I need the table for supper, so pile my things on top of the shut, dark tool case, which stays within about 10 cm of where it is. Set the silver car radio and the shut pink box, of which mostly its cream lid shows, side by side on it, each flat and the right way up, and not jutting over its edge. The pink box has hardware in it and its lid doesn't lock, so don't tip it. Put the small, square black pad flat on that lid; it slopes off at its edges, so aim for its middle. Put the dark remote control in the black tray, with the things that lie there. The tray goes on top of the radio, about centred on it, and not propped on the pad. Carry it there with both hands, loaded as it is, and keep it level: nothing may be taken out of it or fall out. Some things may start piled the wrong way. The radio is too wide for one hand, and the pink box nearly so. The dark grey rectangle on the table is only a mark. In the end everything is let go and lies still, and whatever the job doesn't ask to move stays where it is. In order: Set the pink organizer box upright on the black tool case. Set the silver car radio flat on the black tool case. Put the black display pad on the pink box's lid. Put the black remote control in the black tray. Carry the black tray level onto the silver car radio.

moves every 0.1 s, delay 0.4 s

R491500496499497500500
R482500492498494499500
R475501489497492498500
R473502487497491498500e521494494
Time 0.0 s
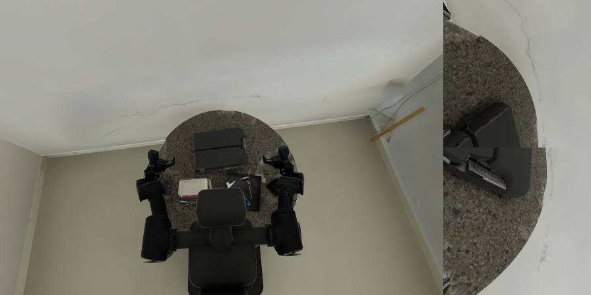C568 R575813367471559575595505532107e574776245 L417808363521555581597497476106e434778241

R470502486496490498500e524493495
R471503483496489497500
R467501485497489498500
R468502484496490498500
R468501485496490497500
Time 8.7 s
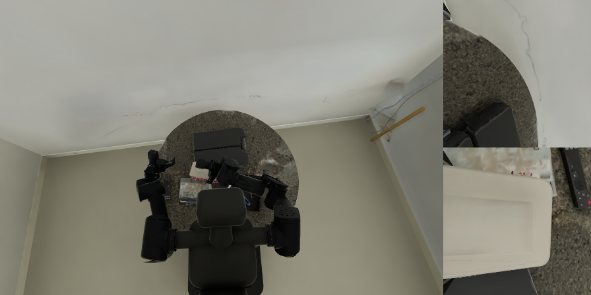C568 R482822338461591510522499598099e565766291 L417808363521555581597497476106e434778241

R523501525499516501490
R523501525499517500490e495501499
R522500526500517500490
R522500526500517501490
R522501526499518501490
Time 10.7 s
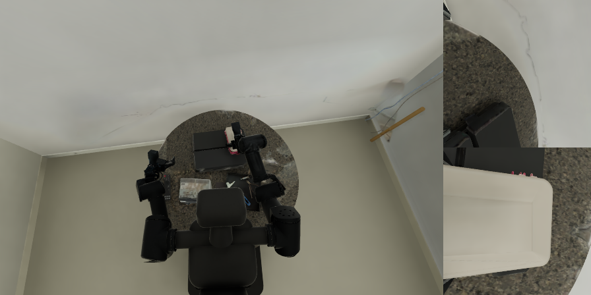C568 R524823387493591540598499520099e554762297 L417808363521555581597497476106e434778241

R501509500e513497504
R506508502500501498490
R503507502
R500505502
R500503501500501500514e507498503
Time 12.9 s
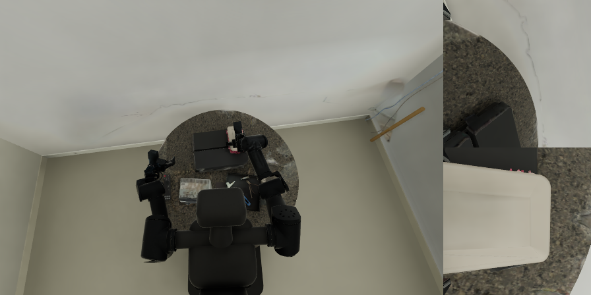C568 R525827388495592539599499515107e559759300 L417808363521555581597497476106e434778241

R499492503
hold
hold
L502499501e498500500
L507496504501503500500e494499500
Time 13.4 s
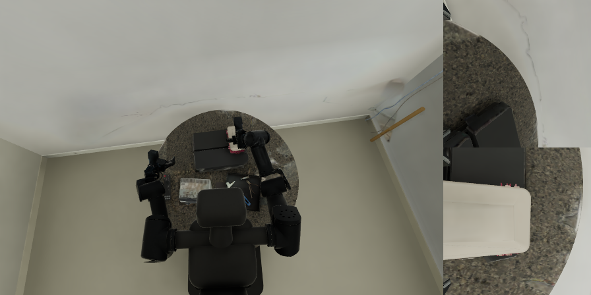C568 R525815389494591540599499515107e561758302 L417808363521555581597497476106e434777241

L515491507503507500500e488498501
L523488509504509499500e481496502
L530487509503511499500e476495502
L536488507503514499500e471492503
L541488503503515498500e467490504
L543494495501516498500e464487503
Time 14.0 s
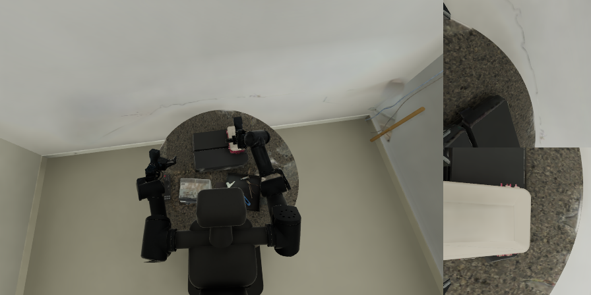C568 R524815389494592540599500515107e561758302 L423805366528552581595497469106e429776241

L545499487498517497500e462484504
L544504480496517496500e460480505
L539510472494516496500e460477505
L532517463490514497500e460474504
L525521457487512497500e462471504
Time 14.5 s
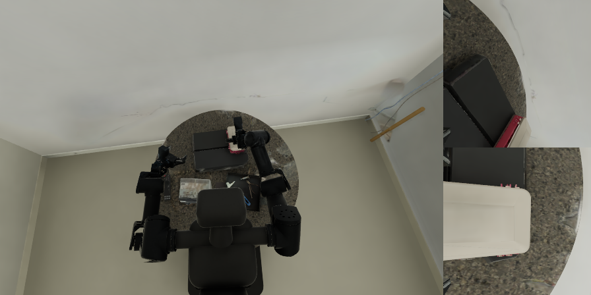C568 R524815389494592540599500515107e561758302 L445801365552547571583492445106e413770242

L516523453485509497500e463468504
L506526450483506498500e465465504
L497527449482504499500e468464504
L488526450481501500500e472464503
L480525452481499502500e476464503
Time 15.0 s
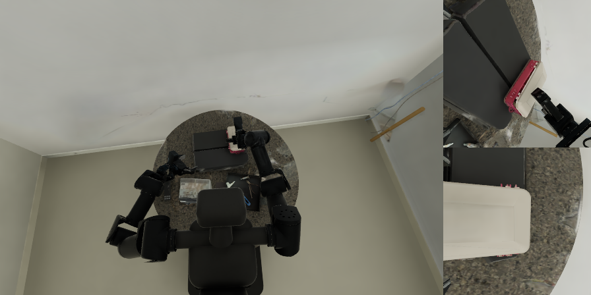C568 R524815389494592540599500515107e561758302 L461808346571552548567472431106e393757244

L475523455482497503500e479465502
L472519459483495503500e482467502
L471516464484494504500e486469502
L472514470487494504500e489474502
L476510476490495503500e492479501
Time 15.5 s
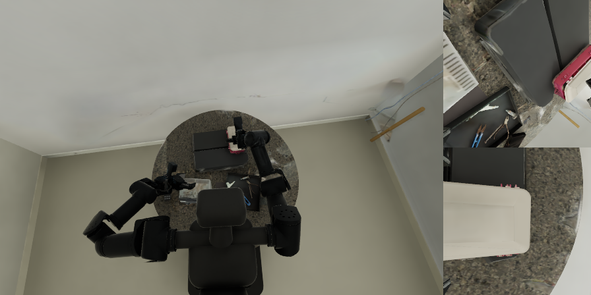C568 R524815389494592540599500515107e561758302 L457819324572562530566451443106e380741246

L481507482492496503500e494484501
L488504490495497502500e497491501
L495502497e499496500
hold
hold
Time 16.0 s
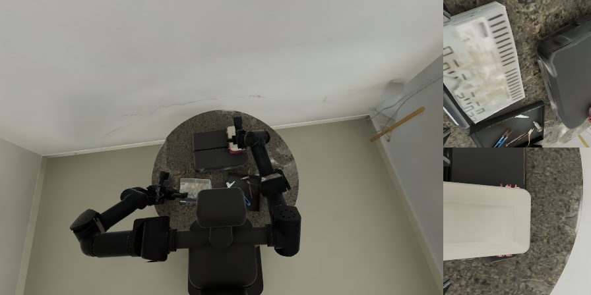C568 R524815389494592540599500515107e561758302 L445825308567571521573443463106e374728246

hold
hold
R497498500502500500500e501502498
R489495501505498501500e504504496
R478495499507497502500e507505493
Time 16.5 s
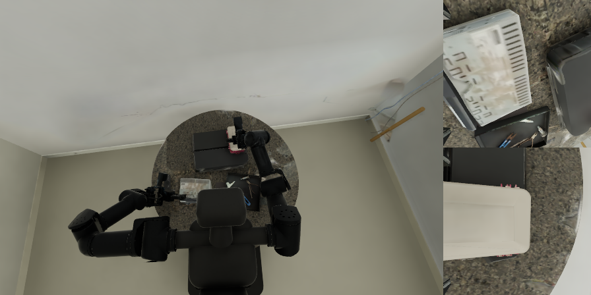C568 R524815389494592540599500515107e561758302 L443826306566573520574442466106e373726246

R466494493509495502500e510507491
R455496482509493503500e513509488
R445502464507492506500e516511484
R440509444503491508500e519512481
R441518423498490509500e520512479
R447524406492491509500e521511478
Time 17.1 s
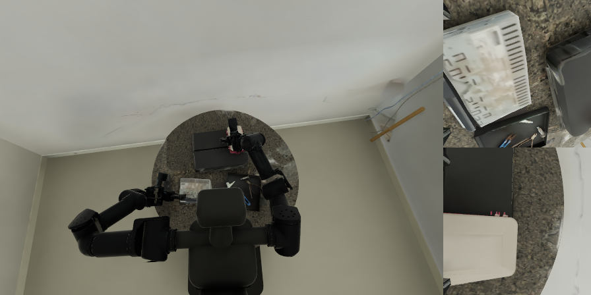C568 R510810388486584552598503521107e565760298 L442826306566573520574442466106e373726246

R457528393487492508500e520509478
R469528389484494506500e520508479
R482526392482496504500e518506480
R491522404482496502500e516504483
R498516424485497501500e512503487
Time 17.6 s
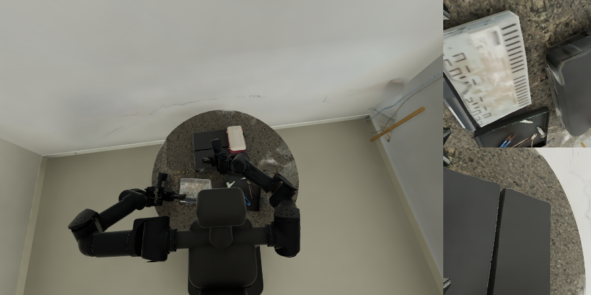C568 R480815349463583543592524533107e574765289 L442826306566573520574442466106e373726246

R501509454491499500500e508502491
R503505481496500499500e503501496
R502503495
R501502498
R501502498
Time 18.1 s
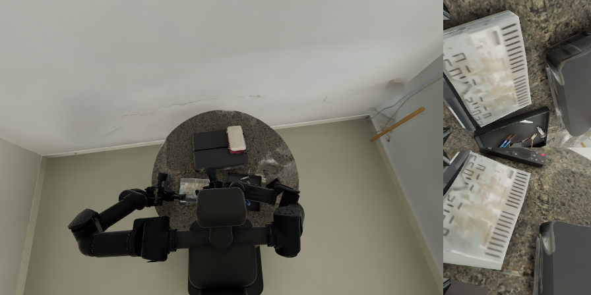C568 R475824307458589518589536529107e580767282 L442826306566573520574442466106e373726246

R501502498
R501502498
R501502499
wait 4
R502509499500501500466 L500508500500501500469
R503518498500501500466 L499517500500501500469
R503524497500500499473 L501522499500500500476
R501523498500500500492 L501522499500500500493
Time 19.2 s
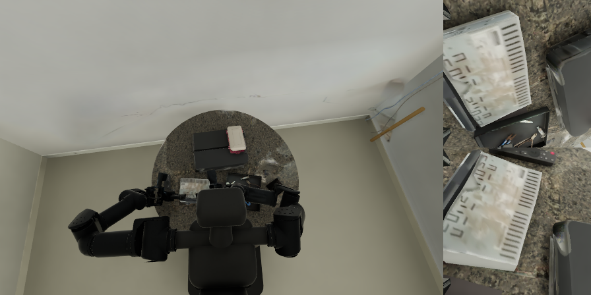C568 R476824306458589517589536529107e581767281 L442826306566573520574442466106e374726246

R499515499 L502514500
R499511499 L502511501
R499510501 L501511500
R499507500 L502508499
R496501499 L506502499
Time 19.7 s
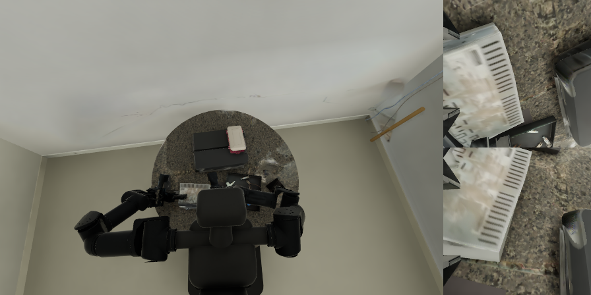C568 R477834305459589518589536528072e581768279 L442835306565573520575443465076e376733246

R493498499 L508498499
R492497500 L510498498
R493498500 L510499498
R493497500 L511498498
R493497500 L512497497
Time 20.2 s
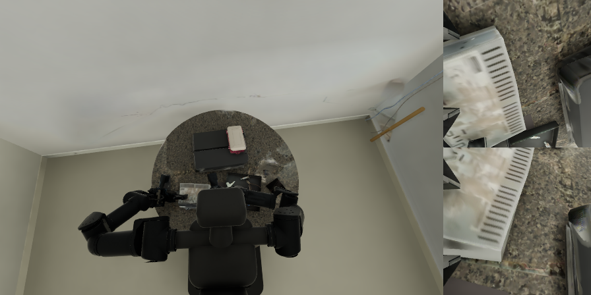C568 R475836305458589518589536528072e579769279 L443838306565573520575443465076e377736246

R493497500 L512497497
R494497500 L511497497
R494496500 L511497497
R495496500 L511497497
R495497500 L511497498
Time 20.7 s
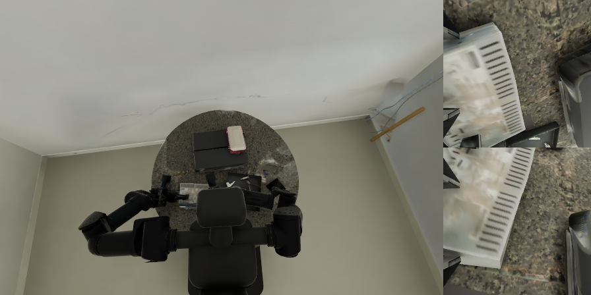C568 R474836305460590518590535527075e578769279 L444838306563575520576445466077e377736246

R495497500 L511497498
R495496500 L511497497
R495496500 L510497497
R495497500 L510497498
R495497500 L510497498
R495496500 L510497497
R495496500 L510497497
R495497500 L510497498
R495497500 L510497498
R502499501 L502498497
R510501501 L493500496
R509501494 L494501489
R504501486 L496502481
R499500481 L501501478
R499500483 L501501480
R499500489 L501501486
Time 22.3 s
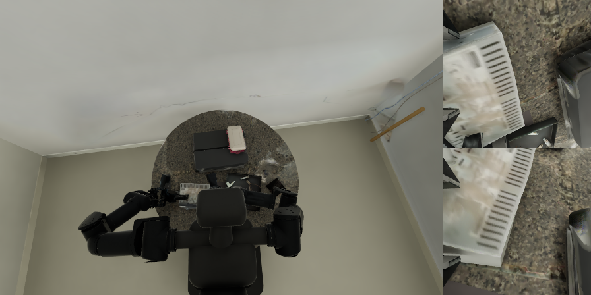C568 R476837305459589518589536527073e580769278 L442838305565573521575443465076e377735245

R496498495 L505500491
R494497499 L508499495
R492497500 L509499496
R493497500 L510499496
R492497499 L511499496
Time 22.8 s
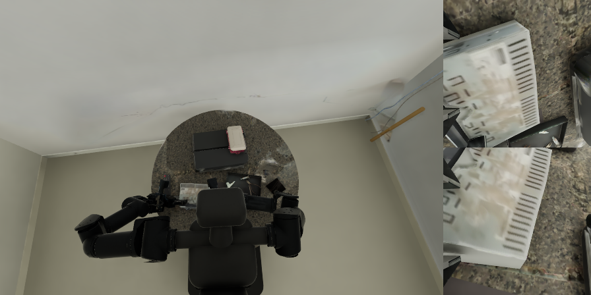C568 R476837298458589518589536528073e581770275 L442838299565573520575443465076e376732244

R491496499 L513498496
R492496499 L512497496
R492496499 L511497496
R493496499 L511497496
R493496499 L511497496
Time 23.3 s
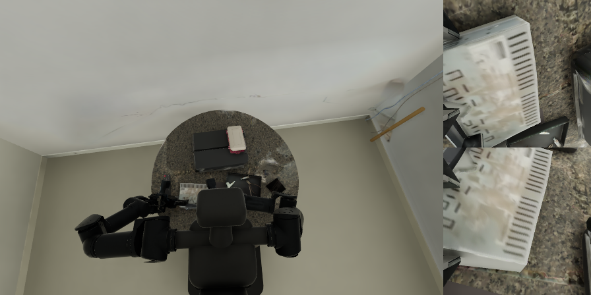C568 R474837298460590518590534527075e579771275 L444838298563575521576445465078e376732243

R493496499500499502506 L511497496
R493496499 L511497496
R493496499 L511497496499500497500
R493495499 L511497496
R493495499 L511497496
R493496499 L511497496
R493496499 L511497496
R493496499 L511497496
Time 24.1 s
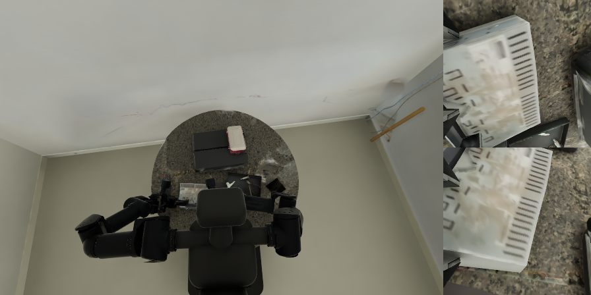C568 R474837298460590518590534527076e579771275 L444838299563575521576445466078e375731244

R493496499 L511497496
R493484500 L512485498
R492472500 L513472500
R493461509501499503500 L513463508501501497500
R495457516501499503500 L515460512501501497500
R498460522502499503500 L517463516501501497500
R499464525502499504500 L518466520501502497500
R500468524502500503500 L518469520501502496500
R499470523502500503500 L518470520501501496500
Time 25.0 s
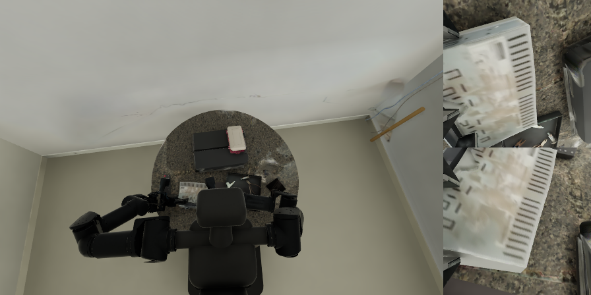C568 R475826299462591516590533527075e580769278 L445827301562575521577445467078e373726245

R496480513501499503500 L515481511501501497500
R495489507501499503500 L513489504502501496500
R494493500 L512494498500501496500
R493493500 L511494496499501497500
R493493500 L511494497500501497500
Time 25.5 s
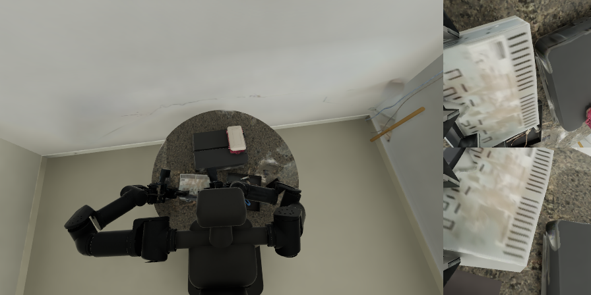C568 R478816308461590518590534527075e582766283 L447817309562576520577445467078e372722248

R493493500 L511494498500502496500
R493493500 L511494498500502496500
R493493500 L511494498500501497500
R493493500 L511495499500501497500
R493493500 L511494499500501497500
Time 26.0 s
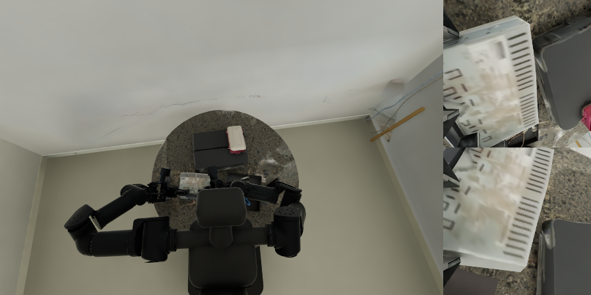C568 R478815309461590518590534527075e582766284 L448816310562575521577445467078e372722248

R493493500 L511494499500501496500
R493493500 L511494499501501496500
R493493500 L511494499501501496500
R493493500 L511495497500501497500
R493492500 L511495496499501497500
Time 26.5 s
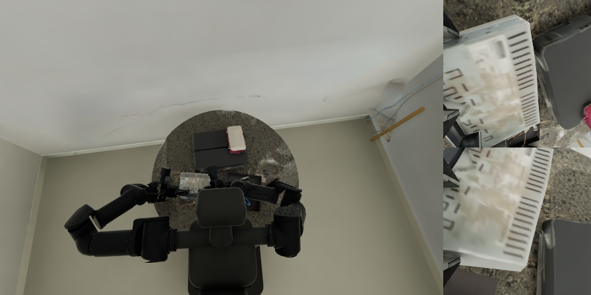C568 R478815309461590518590534527075e582766284 L448816310562575520577445467079e372722248

R492492500 L511495497499501497500
R493493500 L511495498500501496500
R493493500 L511494499500501496500
R493493500 L511494498500501497500
R492492500 L511495498500501497500
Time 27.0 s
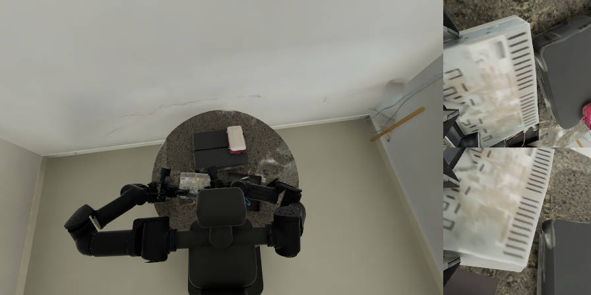C568 R478815309461590518590534527075e582766284 L448816310562575520577445466079e372722248

R492492500 L511494498500501496500
R493493500 L511494498500501496500
R496492511501498503500 L515494508500500497500
R500492521501497503500 L518494517500499497500
R503491532501498502500 L522491527501498496500
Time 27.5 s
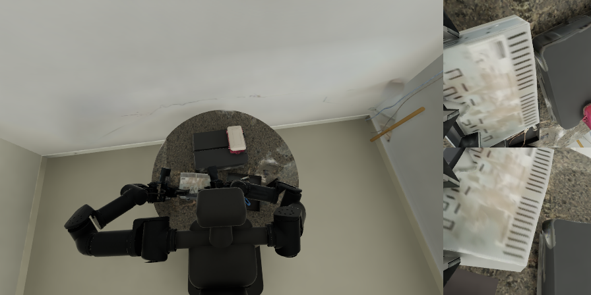C568 R478815309461590518590534527075e583765285 L448816310563575520577445466079e373724249

R504491534501497502500 L523491530501498496500
R504490536502497503500 L524491532501498495500
R504490536501497503500 L524490532501498495500
R504491534501497503500 L524490531501498496500
R504490535501497502500 L525491531501499496500
R504490534501497502500 L525491530501499496500
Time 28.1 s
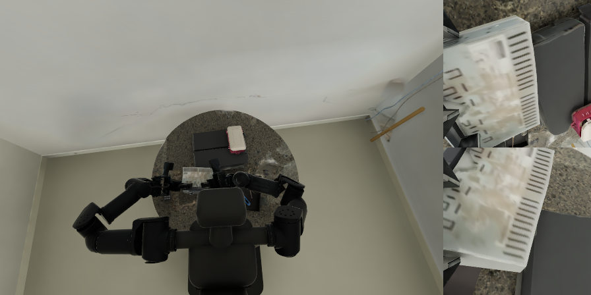C568 R483815322460590516589534531075e584761291 L452816322561576522578446470079e377734253

R503490535501497503500 L524491530501499496500
R502490534501497503500 L524491529501499496500
R502489534501497503500 L524491529501498496500
R501489534501497503500 L524491530500498496500
R501489534501497502500 L524491529500499496500
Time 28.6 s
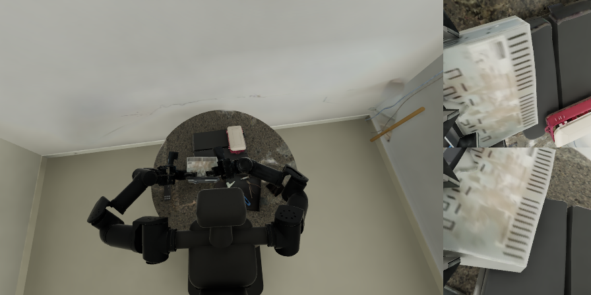C568 R489815338460590514588534535075e584754299 L458815337560575526580446473079e384744262

R500489534501496502500 L524491530501499497500
R499489533501496503500 L524491530501499497500
R499494530501497503500 L524496527501499497500
R497498526501497502500 L523500524501500497500
R493498514500497502500 L519499514500501497500
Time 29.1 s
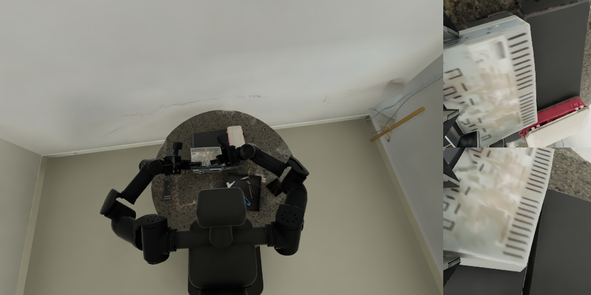C568 R494814353459590512586534538075e582748306 L464815351559575529580445477079e392749271

R489501505500498503500 L515502506500501496500
R487506500500498503500 L513507501501501496500
R487504497500498503500 L513505499500501497500
R491499497499498503500 L509500497500502497500
R495497498499499503500 L505498498500502497500
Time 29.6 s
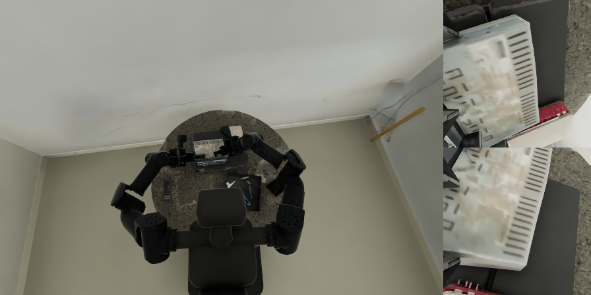C568 R498816366459590512585533540075e577742312 L468817362558575531581446479079e400752280

R497497499 L503497498500501497500
R499497499 L500498499
R501498500 L498499499
R503500501 L497501499
R505501501 L495503498
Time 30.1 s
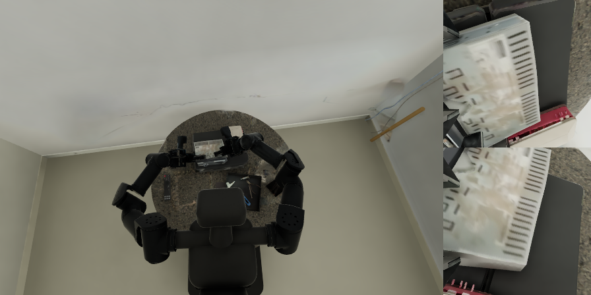C568 R498819367458590511585534541075e576742312 L468820362559575530580444479078e400752280

R505501501501499500514 L496503498
R502500501 L498503498
R500500500500500500496 L500502498
R499499500500500500488 L500502498
R499499500500500500490 L500502498
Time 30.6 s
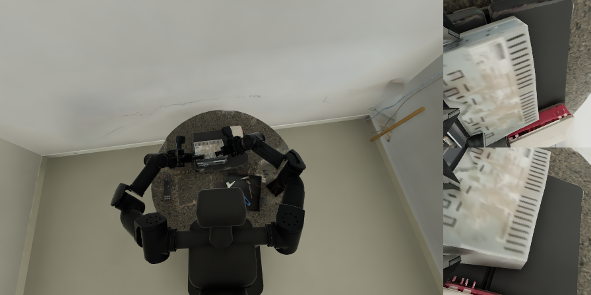C568 R499819367456589511584536541074e577742312 L466820362561573531579443478076e399752279

L501501498
hold
hold
hold
R500486500 L500492500
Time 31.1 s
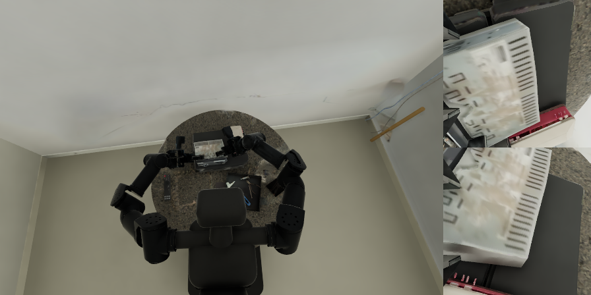C568 R500819367456589511584536542072e578741312 L466821362561573530579443478076e399751279

R500472501 L500484500
R506464501 L498476500
R512462498502499499500 L496471500501500501500
R522479492503499498500 L489477497502498503500
R527495488503499497500 L484485493502497505500
R531509484501499497500 L481499488500497506500
R529513483501499497500 L482505488500497506500
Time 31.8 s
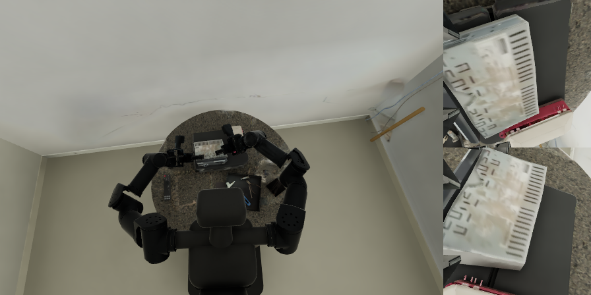C568 R501807365457590510584535542072e583740311 L466813360561574530580443479076e396750277

R530514484502499497508 L481508487500497506500
R529514484502499497508 L482508486500497505500
R530514484502499497509 L481508487500496506494
R529514484502499497505 L481508487500496506494
R530514483502499497507 L482508487500497506494
